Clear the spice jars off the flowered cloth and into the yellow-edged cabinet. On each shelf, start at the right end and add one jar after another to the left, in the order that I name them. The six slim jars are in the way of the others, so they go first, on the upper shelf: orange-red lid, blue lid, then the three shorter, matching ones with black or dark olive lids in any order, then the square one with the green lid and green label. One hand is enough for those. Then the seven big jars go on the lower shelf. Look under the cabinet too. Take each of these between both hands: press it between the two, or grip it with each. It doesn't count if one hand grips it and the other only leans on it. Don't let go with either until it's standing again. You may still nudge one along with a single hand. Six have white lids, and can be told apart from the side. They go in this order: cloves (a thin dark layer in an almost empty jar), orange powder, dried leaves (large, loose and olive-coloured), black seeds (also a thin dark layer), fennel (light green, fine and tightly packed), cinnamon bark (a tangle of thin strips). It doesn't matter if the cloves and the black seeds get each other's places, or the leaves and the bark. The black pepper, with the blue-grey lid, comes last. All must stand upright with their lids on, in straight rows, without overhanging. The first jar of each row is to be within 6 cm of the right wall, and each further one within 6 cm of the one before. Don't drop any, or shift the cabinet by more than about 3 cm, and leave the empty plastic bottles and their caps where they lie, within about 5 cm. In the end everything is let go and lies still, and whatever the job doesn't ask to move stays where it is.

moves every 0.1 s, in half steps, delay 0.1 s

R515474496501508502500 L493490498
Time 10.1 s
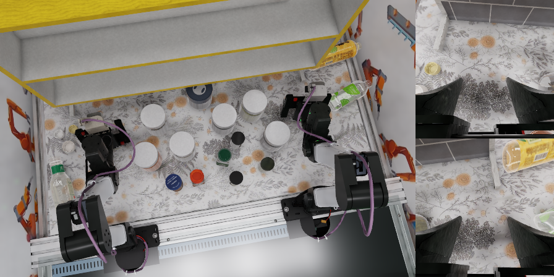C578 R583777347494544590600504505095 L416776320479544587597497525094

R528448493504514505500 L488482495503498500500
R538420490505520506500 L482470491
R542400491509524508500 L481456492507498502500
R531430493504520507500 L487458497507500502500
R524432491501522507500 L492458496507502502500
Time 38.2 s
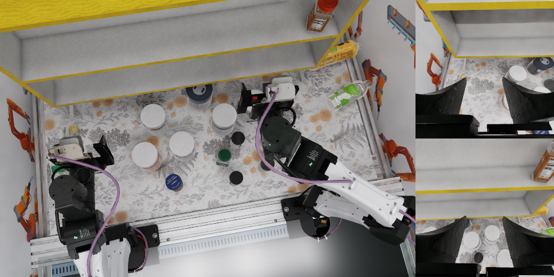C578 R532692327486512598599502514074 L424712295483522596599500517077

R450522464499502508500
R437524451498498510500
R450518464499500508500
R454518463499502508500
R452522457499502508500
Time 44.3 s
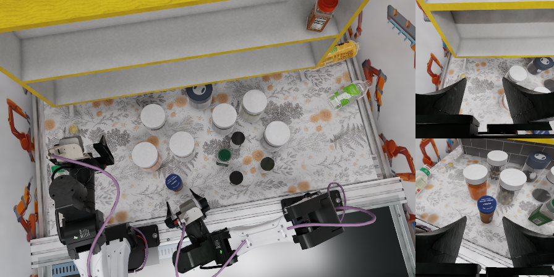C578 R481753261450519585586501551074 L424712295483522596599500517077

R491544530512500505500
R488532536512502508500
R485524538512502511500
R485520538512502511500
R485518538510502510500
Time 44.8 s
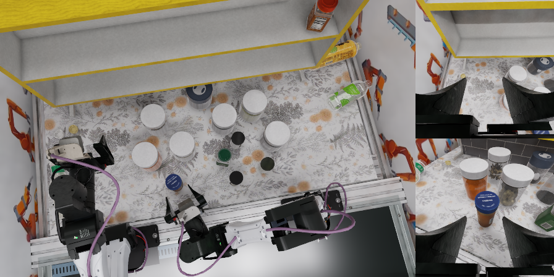C578 R479762265449512585586498551074 L424712295483522596599500517077

R488514536509500511500
R493510532508500509500
R496506524505498506500
R497506521504498505500
R495508519505496503500
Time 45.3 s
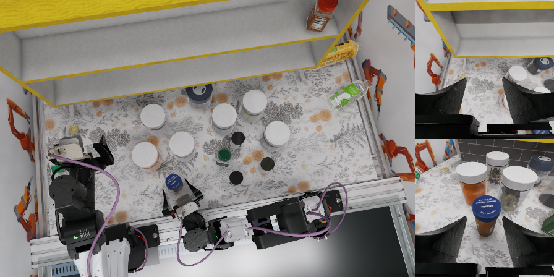C578 R476764270451504587587500549074 L424712295483522596599500517077

R495516522506496501500
R495518522506496501500
R491514520506494501500
R491508515504492502500
R492504509501492502500
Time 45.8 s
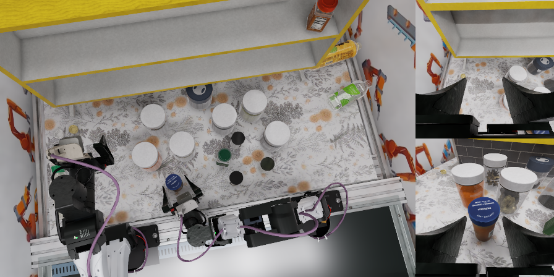C578 R476766273453501588588499547074 L424712295483522596599500517077

R492502506501492502500
R493504504500490500500
R493504504500490500494
R493506504502492499494
R495506504502492499500
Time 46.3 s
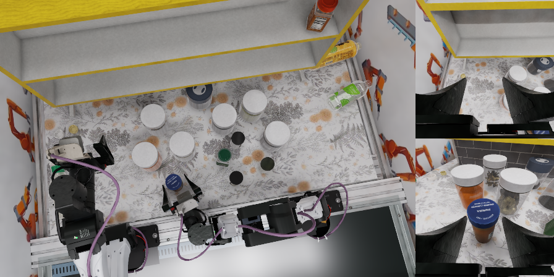C578 R476765274453500588588500547071 L424712295483522596599500517077

R497508503502494499500
R500508500
R500506500
R502504499500500497492
R502502499499500498492
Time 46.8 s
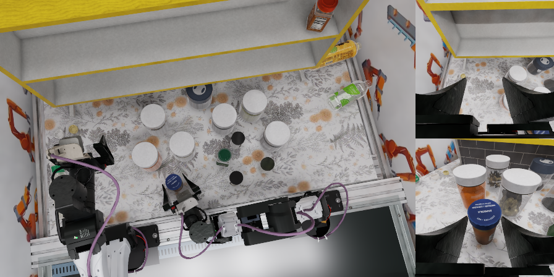C578 R475766274450500586586500550067 L424712295483522596599500517077

R503502500499500498494
hold
hold
hold
R500498500498500501460
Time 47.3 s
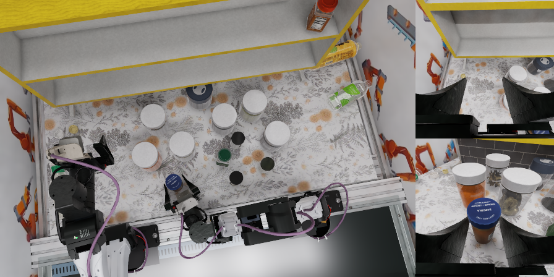C578 R475767274450500586586498550061 L424712295483522596599500517077

R500496500500500503460
R500494500500502503460
R500494500500502503460
R500494500500502503460
R500494500
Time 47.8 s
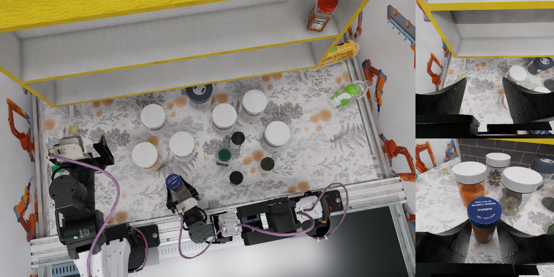C578 R475767274449501586586498551046 L424712295483522596599500517077

R500494500
R497494500
R497494500
R497494500
R497496500
R497496500
R497496500
R497496500
R497496500
R497496500
R497496500
R497496500
R500498500
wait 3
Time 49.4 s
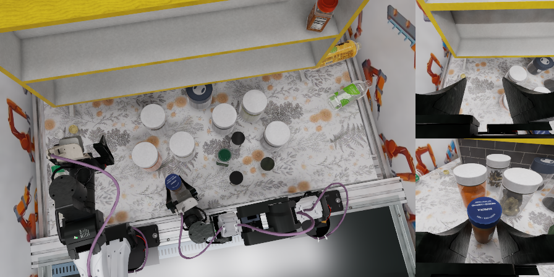C578 R475766274449500586586500551046 L424712295483522596599500517077

hold
R503476500
R503450500
R500408497500496497490
R498366494500494500490
R498334494500492503490
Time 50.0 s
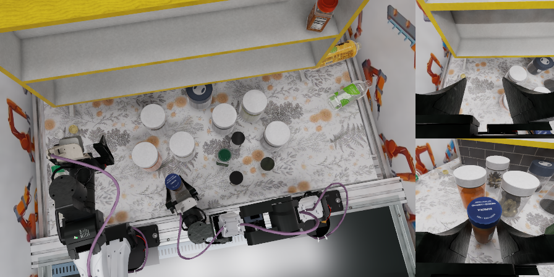C578 R475762274450501586586498550046 L424712295483522596599500517077

R496332495498488501490
R503346510501486494490
R512360524502484490490
R520374546503484487490
R526378564501486489490
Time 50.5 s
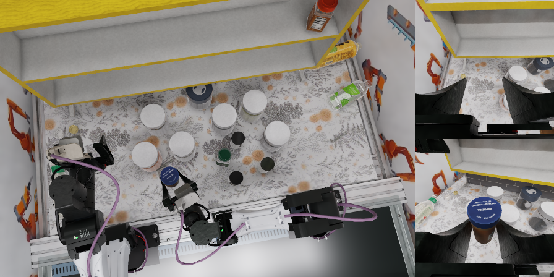C578 R476731276448499585585503552046 L424712295483522596599500517077

R534384573501488492490
R540388574501486494490
R547396573501488494490
R551398575499488496490
R558400574500488497490
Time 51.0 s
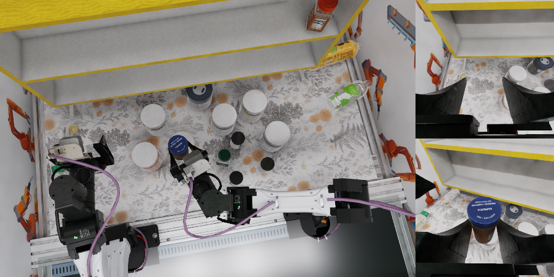C578 R483711294449500586586500551046 L424712295483522596599500517077

R565402573499490498490
R573404570500490500490
R577404566500492500490
R574416553498492501490
R569426539498492501490
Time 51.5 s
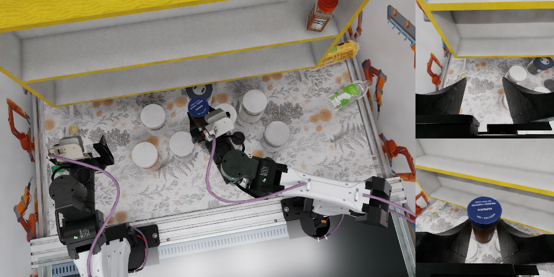C578 R497695313453501588588498547046 L424712295483522596599500517077

R564434530500492503490
R543450511500490503490
R549448512501492504490
R555440514501494507490
R569428524502496509490
